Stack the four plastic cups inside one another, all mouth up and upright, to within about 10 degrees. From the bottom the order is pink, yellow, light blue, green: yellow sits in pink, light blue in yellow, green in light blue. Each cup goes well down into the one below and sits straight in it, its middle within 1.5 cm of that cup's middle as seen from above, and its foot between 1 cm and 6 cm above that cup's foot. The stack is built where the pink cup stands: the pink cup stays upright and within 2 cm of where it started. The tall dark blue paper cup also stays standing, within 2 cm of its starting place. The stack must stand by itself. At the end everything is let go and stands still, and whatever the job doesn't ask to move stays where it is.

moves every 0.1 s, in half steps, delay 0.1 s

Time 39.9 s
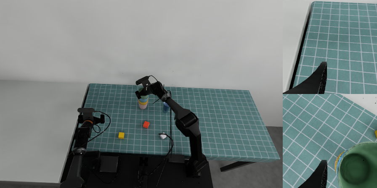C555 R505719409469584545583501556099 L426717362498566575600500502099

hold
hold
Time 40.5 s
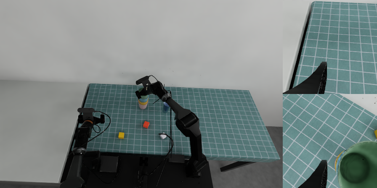C555 R505718408469584544583501555099 L426717362498566575600500502099

R527414462
R529410457
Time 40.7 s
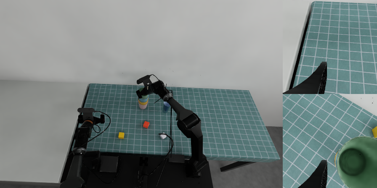C555 R507712406469584544583501555099 L426717362498566575600500502099

R528416455
R523436464
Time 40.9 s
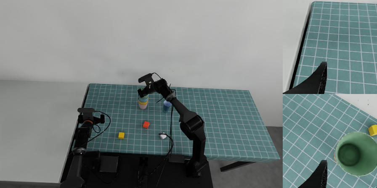C555 R509704402469584545583501555099 L426717362498566575600500502099

R518454472
R511474485
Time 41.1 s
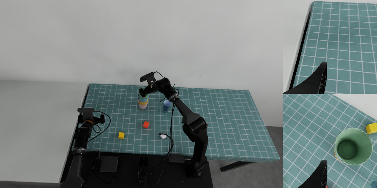C555 R511699399469584545583501555099 L426717362498566575600500502099

R503488494
R500496500
